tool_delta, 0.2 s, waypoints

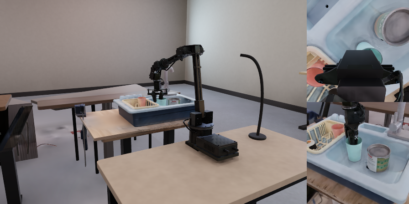R 21 262 1147, 7 100 -2, 97 -7 -24, 17. Camera 326, 0 23 97, 100 0 0

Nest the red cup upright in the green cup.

R498499482500499500501
